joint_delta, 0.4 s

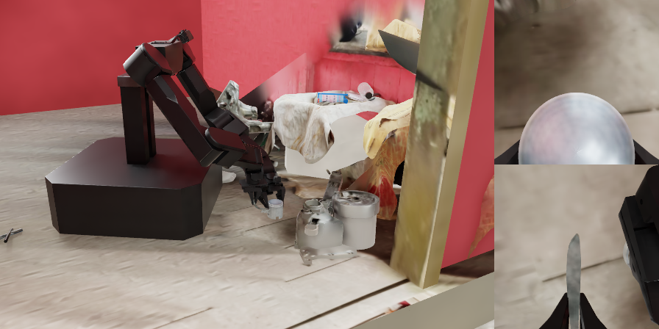R joints -43 22 81 -70 -19 48 49, 372 -90 103, 3 6 -100, 95 31 5, 8. L joints 31 -3 -53 42 17 -25 -20, 455 -45 63, 30 -56 -77, -88 -48 1, 62. Camera 531 -1765 877, -10 93 -34, 99 11 0

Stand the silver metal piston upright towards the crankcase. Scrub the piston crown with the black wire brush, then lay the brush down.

R445505570483639581337492 L526549484397482504545478
